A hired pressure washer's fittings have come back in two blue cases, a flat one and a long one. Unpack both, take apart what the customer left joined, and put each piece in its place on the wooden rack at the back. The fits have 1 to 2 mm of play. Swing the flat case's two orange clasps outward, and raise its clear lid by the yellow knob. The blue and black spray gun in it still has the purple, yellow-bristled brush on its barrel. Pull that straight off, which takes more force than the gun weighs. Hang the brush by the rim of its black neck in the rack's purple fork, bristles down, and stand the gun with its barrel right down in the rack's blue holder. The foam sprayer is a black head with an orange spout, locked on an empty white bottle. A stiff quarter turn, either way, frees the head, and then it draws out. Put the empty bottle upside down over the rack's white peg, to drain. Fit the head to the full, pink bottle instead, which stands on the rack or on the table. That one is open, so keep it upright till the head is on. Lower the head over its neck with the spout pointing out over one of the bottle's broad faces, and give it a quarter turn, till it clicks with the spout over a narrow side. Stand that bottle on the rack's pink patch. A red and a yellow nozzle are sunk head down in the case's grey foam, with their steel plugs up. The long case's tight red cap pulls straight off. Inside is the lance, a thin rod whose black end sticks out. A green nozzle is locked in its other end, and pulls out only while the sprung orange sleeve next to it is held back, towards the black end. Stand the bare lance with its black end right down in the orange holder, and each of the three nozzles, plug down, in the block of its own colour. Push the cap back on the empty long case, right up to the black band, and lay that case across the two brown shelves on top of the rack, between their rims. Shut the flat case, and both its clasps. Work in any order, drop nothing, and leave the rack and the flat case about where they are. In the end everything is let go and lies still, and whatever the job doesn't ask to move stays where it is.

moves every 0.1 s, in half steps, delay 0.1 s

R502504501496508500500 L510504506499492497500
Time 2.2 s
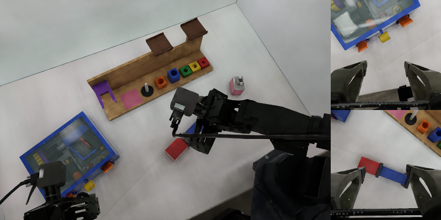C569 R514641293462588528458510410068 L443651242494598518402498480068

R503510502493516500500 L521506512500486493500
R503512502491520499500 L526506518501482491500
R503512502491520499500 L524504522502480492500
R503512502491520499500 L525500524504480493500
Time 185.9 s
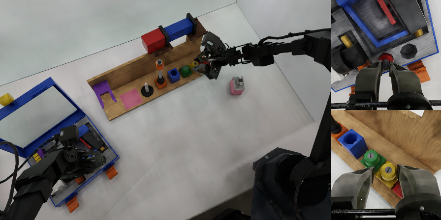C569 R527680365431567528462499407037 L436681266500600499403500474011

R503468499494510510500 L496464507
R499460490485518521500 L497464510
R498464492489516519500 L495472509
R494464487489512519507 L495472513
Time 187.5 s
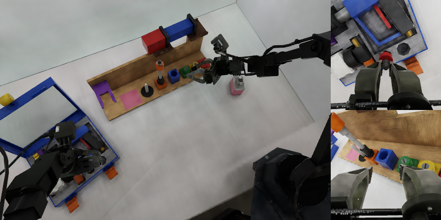C569 R521671351417550524451455426045 L436671268494599509402496480011

R487472478490506513500 L507494504512508507491
R483470474490506513500 L508494502514510508491
R481470473489504514500 L510494503514510508491
R484472476490504513500 L507494504512510507491
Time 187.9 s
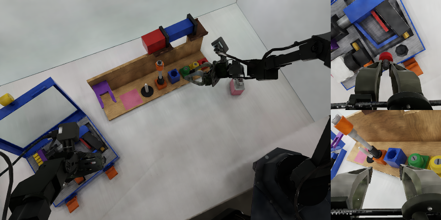C569 R519669347415547523452446431045 L437670268490598516401493484011

R486474477490504513500 L507494504512510507491
R485474475490504513500 L509494505513510505491
R481474473490504513500 L510496503513510505491
R481472473490504513500 L509496505515510506491
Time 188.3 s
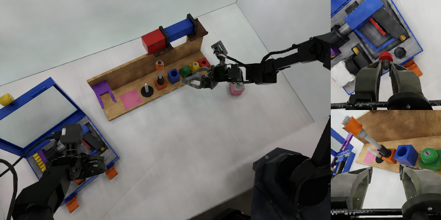C569 R516668343412543521454438436045 L438668269488596525401490490011

R482472471490504513500 L511496504515510506491
R488476481492502509500 L508498502510506503491
R488478481492502509500 L510498503508508502491
R487476478492502509500 L510498503510508503491
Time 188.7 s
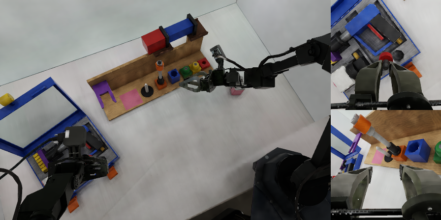C569 R513666338410540519457431442045 L439668271486593533401487494011

R484476472491502511500 L510496506511510504491
R482476471490502513500 L513498505511510504491
R482476471488502512500 L511498504512510503491
R486478477492502509500 L511498504511508502491
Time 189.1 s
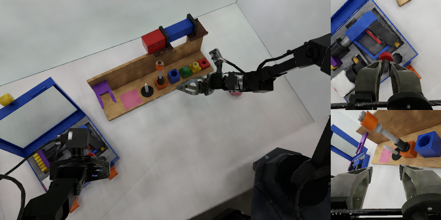C569 R511665334408536517460425447045 L441667272486591540401485499011

R485478475492500509500 L511498504511508502491
R485478475491500511500 L513498505511510502491
R484478472489500510500 L515498506512510503491
R482478471489502510500 L513498505512510503491
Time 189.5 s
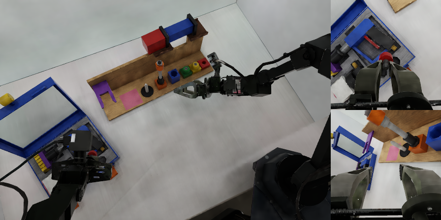C569 R508663329407533515464419453045 L443666273487587547401484503011

R482478471489502510500 L516498505512512503491
R483478474491500511500 L513500505511510502491
R485478475491500511500 L513500505510510499491
R484480472489500510500 L515500506510510499491
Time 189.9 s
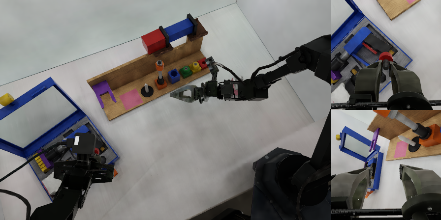C569 R505662325405529513468415459045 L444665275489583554402482508011

R483482469488500509500 L518500506510510499491
R483482469488500509500 L518500506513510498491
R482482471488500512500 L518500506513510498491
R484484472489500510500 L515500506510510499491
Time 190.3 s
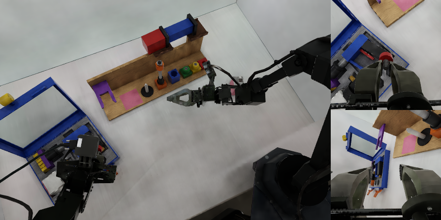C569 R501660320404526510472410466045 L447664276492579561403481512011

R484486472489500510500 L515500506510510499491
R485488470488500509500 L516502505511510497491
R483490469486500508500 L518504506512510496491
R483492466485498510500 L516506505509510496491
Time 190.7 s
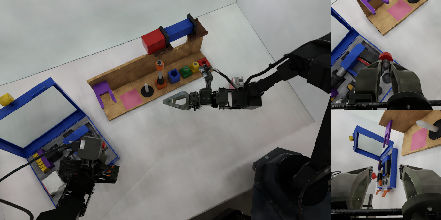C569 R498658316403521509478407472045 L450662279497574568403480517011

R483492469485498510500 L516508505508508495491
R488492474489500507500 L511510502508506495491
R488492474489500507500 L512510503508508495491
R485494470486500508500 L511508504509508493491
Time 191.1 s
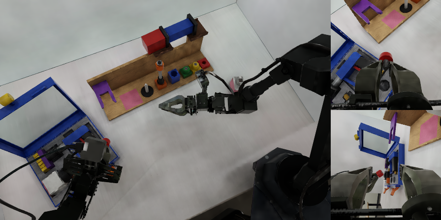C569 R495656311402517506483404479045 L453661281503568573404481522011

R481492470482498510500 L513506505509510493491
R481492470484498511500 L513506505511510493491
R482490471485500510500 L513508505510508492491
R481490473484500511500 L516506508512510491491
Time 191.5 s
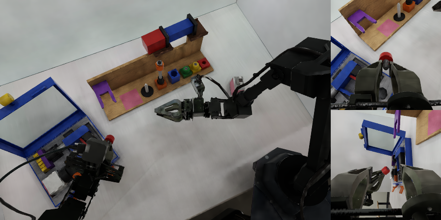C569 R491655307401511504488401488045 L456660283510562577406482527011

R480490474481500512500 L520506510513512489491
R479492476480500514500 L521504512514512488491
R481492482484502511500 L517504510512512488491
R488492488490502508500 L518502513513512487491
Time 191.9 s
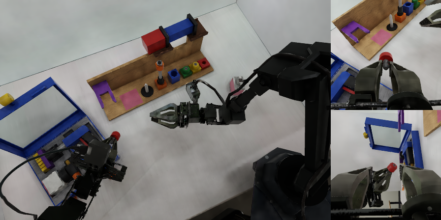C569 R487655302400505503495400500045 L461659285520555581407484534011

R495492497 L518500517515512486491
R498492503 L520496521516514484491
R499494502 L513498517512510488491
R499494502 L512498519513510487491
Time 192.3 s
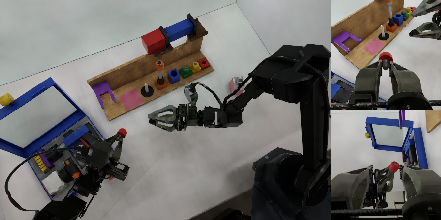C569 R486655301400503503497400504045 L465659287532545583410488541011

R499494502 L514496520515512483491
R500494500 L517496519515514483491
R499496502 L510498515512510488491
R499496502 L508496514512508488491
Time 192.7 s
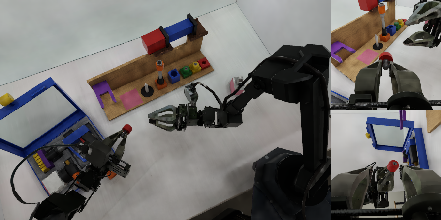C569 R486654301400503503497400504045 L469658290542536583412492548011

R499496502 L508496514511510486491
L508498514511510486491
L506498513511508486491
L506500510509506489491
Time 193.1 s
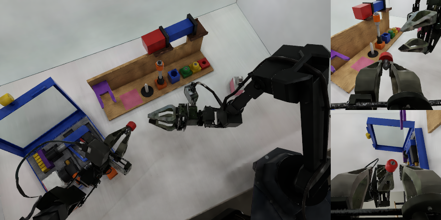C569 R486654301400503503497400504045 L472657292550527582416495553011

L503498511509506489491
L503498511508506491491
L503498511509506489491
L501498510508506491491
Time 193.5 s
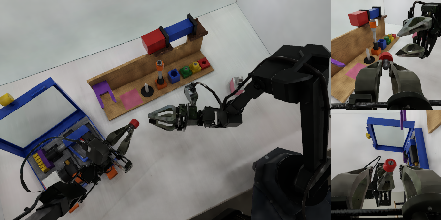C569 R486654301400503503497400504045 L474656294556519580419497558011

L500500507508506491491
L499498509508506491491
L499500506505504491491
L499500506505504491491
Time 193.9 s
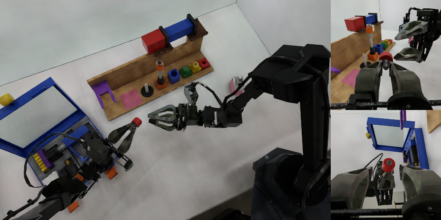C569 R486654301400503503498400504045 L476655294561513578421498561011

L499500506505506491491
L499498509508506491491
L499498509508506491491
L500498507509506489491
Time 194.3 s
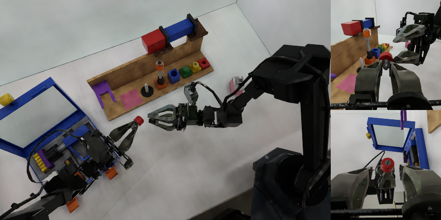C569 R486654301400503503498400504045 L477655295565507576424499565011

L500498507509506489491
L499500506507504492491
L497500505503502495491
L492500505
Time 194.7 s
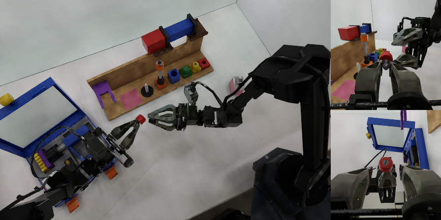C569 R486654301400503503498400504045 L478654296568501573427499568011

L493502503
L493502503
L495502501
L493502500
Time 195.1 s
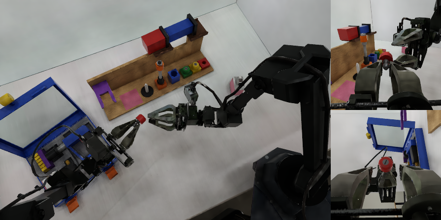C569 R486654301400503503498400504045 L478654296568500573427500568011

L492500502
L496500502
hold
hold
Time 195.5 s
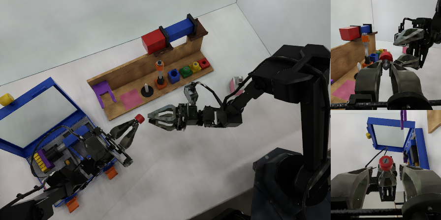C569 R486654301400503503498400503045 L477654297568500574426500568011

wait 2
R489500498501498498500
R477498500
R469496500
R471498501
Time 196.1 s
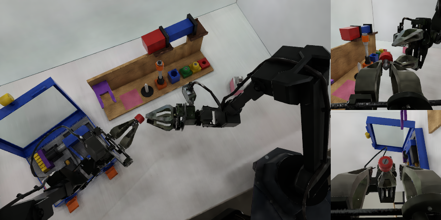C569 R484654301400503503497400503045 L477654297568500574426500568011

R476498505
R484500504
R487500506
R486502503
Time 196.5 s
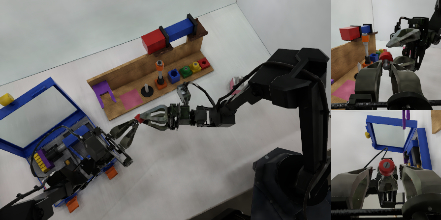C569 R480653301400503502497400502045 L477654297568500574426500568011

R483502501
R481502500
R486504501
R493506503
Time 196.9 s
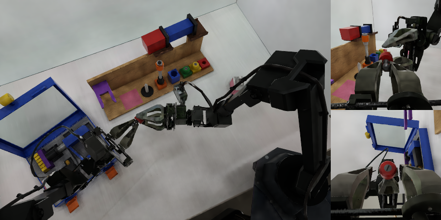C569 R477653301400503502497400502045 L477654297568500574426500568011

R498506503
R498506503
R500506504
R500506500
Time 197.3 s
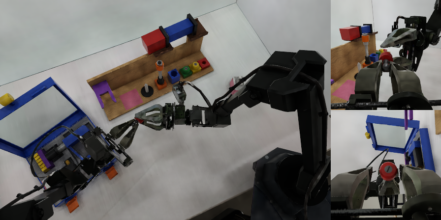C569 R477653301400503502497400502045 L477654297568500574426500568011

R502506501
hold
hold
hold
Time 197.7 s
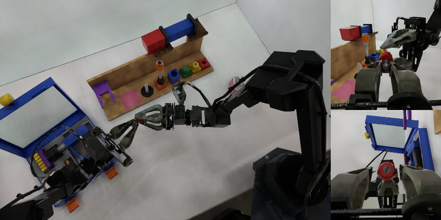C569 R477654301400503502497400503045 L477654297568500574426500568011

hold
R499500502502500501460
R499498502502500501460
R500500500500500500470
R500498500502500501474
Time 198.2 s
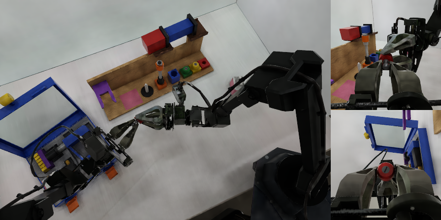C569 R477654301400503502497400503027 L477654297568500574426500568011

R500498500502500501474
R500498500500500500474
L498500499500500500517
L498500499500500500517
L500500500500500500513
hold
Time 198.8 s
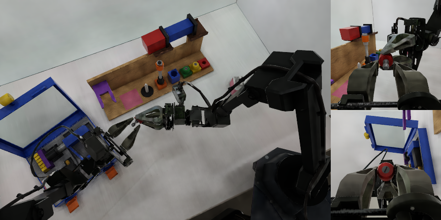C569 R477654301400503502497400503027 L477654297568500574426500568025

hold
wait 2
L492500490
L482500483
L476500474
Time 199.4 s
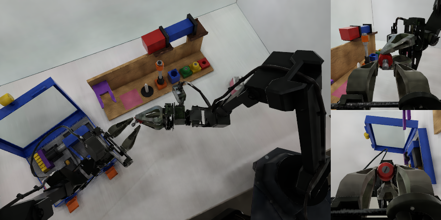C569 R477654301400503502497400503027 L477654296568500573427500568026

L471500471
R508502510504500498490 L482498480
R517504519508502495490 L491496488
R523504528510502494490 L500496493
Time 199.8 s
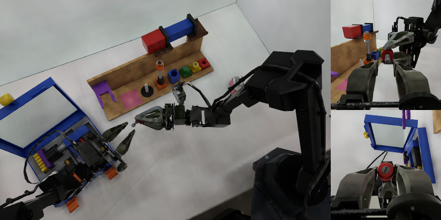C569 R477654301400504502496400502027 L473655293568500574426501568026

R519502523508502495490 L501496494
R519502518508502495490 L495496492500496507500
R521504520509502493490 L492498490499492513500
R525506524510502492490 L486498492499490518500
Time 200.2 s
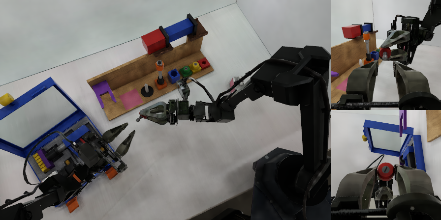C569 R480655306400507503493400496027 L473655293567502574426499567026

R529506526510504492490 L485500491499488518500
R522506518506502494490 L487498495499490513500
R521506515506502494490 L490500494498492511500
R523506516509502493490 L490500494497492512500
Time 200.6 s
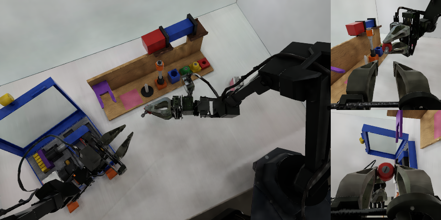C569 R484656310401510505489401491027 L472655291563508577423492563026

R527506521510504492490 L488500493496492514500
R530506525510504492490 L488500493498492515500
R529508522508502491490 L488500493499492513500
R526506518507502492490 L488500493498492511500
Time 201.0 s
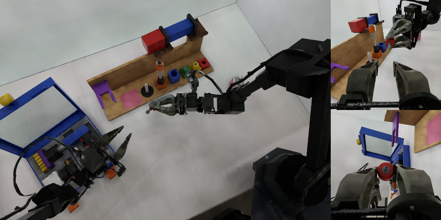C569 R487657313401514507485402486027 L470655290559515580421487560026

R526506518507502492490 L488500493498492511540
R527506521510502492490 L488502493497492512540
R529506522510502492490 L489502491497494512528
R529506522510504492490 L491502492498494511508
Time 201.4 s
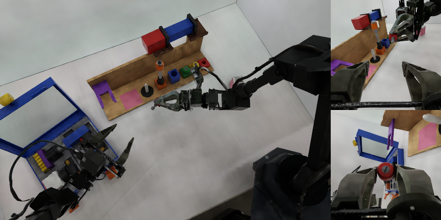C569 R492658317402518509480404480027 L468656289554520582420481557066

R529506522510504492490 L489502491497494510500
R530506520510502492490 L489502491497494510500
R530508520510502492490 L488502493497494512500
R521504515506502494490 L491502495498494508500
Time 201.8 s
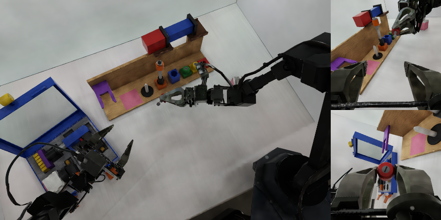C569 R496659321403521511476406475027 L467656289551524583420477556067

R521504515506502494490 L491502495498494508500
R523504516509502493490 L492502493498496508500
R528506524510502492490 L492504490497496510500
R530506525510502492490 L492502490497494512500
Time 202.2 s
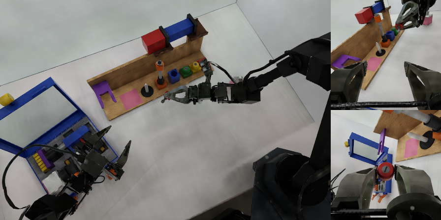C569 R500660324404525513472409470027 L465656288547528584420473554067

R530506525510502492490 L489504491497494512500
R527502525511502493490 L492504490496496511500
R526502527511502493490 L492504490497496510500
R524502530513502494490 L492504490496496511500
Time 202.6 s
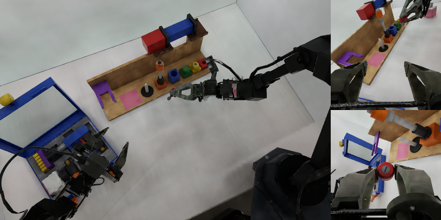C569 R504661327405529515468412466027 L463656287542532585420468552067

R524502530514500492490 L490506489496494511500
R526502530512500491490 L490506489496494511500
R526502530512502491490 L490506489496494511500
R526502530514502492490 L489504491496496511500
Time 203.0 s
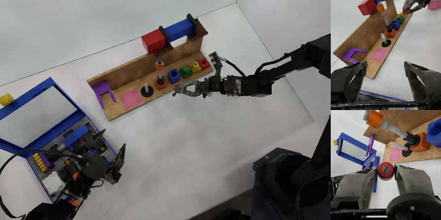C569 R509662331407532516464416460027 L461657286537536586421463550067

R525502532514500492490 L490504489495496513500
R521502527511500493490 L493506491497496510500
R521502527511500493490 L493506489495496509500
R521500527512500491490 L493508489494496510500
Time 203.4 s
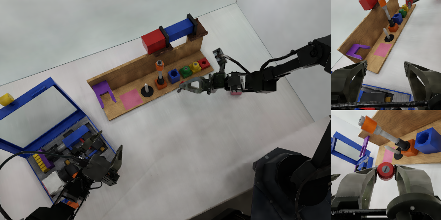C569 R513663335408536518460421454027 L459657284532540586423459548067

R524500530514500492490 L489508487495496513500
R526502534515500490490 L489508487495496513500
R526502534515500490490 L489508487493496512500
R524502530512500491490 L491506488494496510500
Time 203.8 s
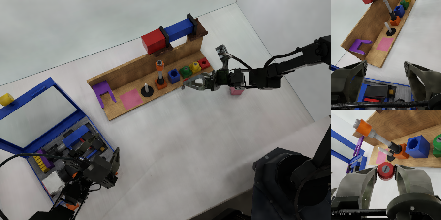C569 R517664338410539520456427448027 L456658283526545585425454547067

R524500530512500491490 L491508488493496512500
R524502533515500490490 L489510487492496514500
R524500533515498490490 L486510485492494514500
R526502534516498489490 L486508485490494513500
